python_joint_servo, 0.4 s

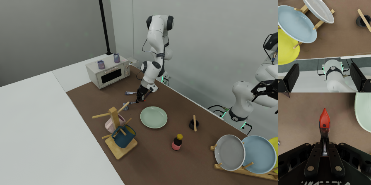R joints 6 8 22 -130 -41 147 -91, 531 -174 54, 35 -17 -92, 47 88 2, 7. L joints 1 -46 2 -130 1 86 11, 297 458 351, 0 0 -100, -8 -100 0, 87. Camera 993 370 787, -49 -56 -66, -75 66 0
right.servo_j([0.100, 0.145, 0.378, -2.277, -0.708, 2.558, -1.584])
right.gripper.move(0.007)
left.servo_j([0.017, -0.803, 0.038, -2.273, 0.017, 1.494, 0.199])
left.gripper.move(0.087)

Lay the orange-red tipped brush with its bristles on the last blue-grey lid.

right.servo_j([0.114, 0.216, 0.374, -2.246, -0.797, 2.530, -1.517])
right.gripper.move(0.000)
